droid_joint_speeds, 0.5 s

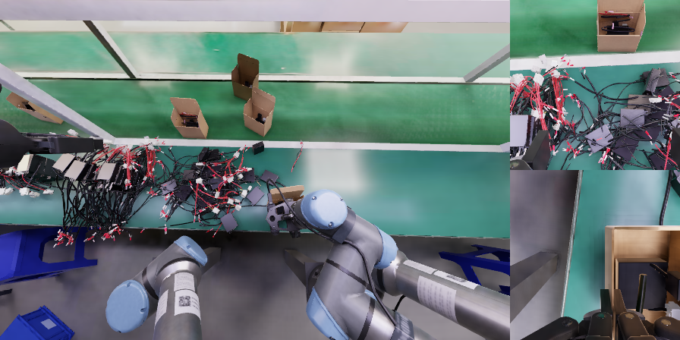R joints -31 -61 -145 -60 94 -41, 238 -141 115, -2 8 -100, 99 16 0, 3. L joints -46 -52 -111 -85 71 41, 369 359 431, 48 1 -88, -2 -100 -3, 88. Camera 202 -32 748, 33 2 -94, 3 -100 -1

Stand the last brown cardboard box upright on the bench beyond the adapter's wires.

[-0.25, -0.02, 0.13, -0.13, 0.01, -0.21, 1.00, 0.00, 0.00, 0.00, 0.00, 0.00, 0.00, 0.00]
